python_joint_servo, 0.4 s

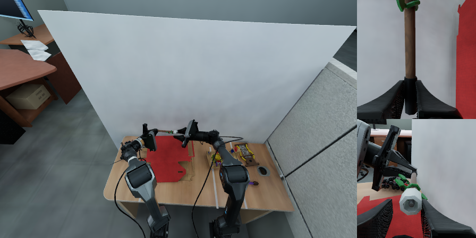R joints 9 110 -80 83 60 -111, 416 113 230, 24 93 -29, 97 -23 6, 35. L joints 34 105 -65 89 -61 11, 448 250 200, 85 -46 -27, -38 -19 -90, 15. Camera -120 79 924, 69 3 -72, 8 -100 3
right.servo_j([0.159, 1.917, -1.405, 1.448, 1.055, -1.941])
right.gripper.move(0.035)
left.servo_j([0.593, 1.825, -1.126, 1.551, -1.060, 0.200])
left.gripper.move(0.015)

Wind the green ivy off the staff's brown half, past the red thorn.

right.servo_j([0.154, 1.927, -1.425, 1.441, 1.069, -1.343])
right.gripper.move(0.036)
left.servo_j([0.593, 1.826, -1.128, 1.564, -1.061, 0.216])
left.gripper.move(0.000)
